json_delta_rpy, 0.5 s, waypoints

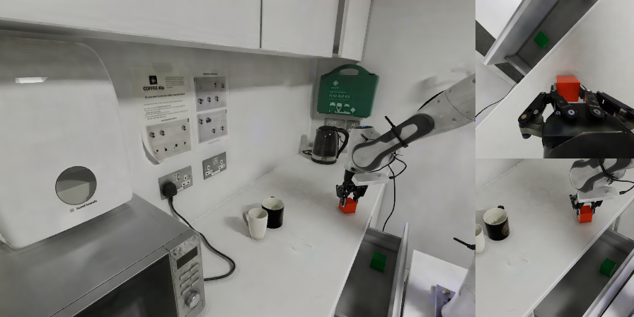R 419 -189 39, 1 0 -100, 66 75 0, 50. Camera 238 785 585, 60 -72 -35, -77 -63 -1

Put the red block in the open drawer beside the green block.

{"arm": {"position": {"x": -1.6, "y": 0.2, "z": 25.4}, "rotation": {"roll": 0.0, "pitch": 0.6, "yaw": 0.3}, "grip": 0.12}}
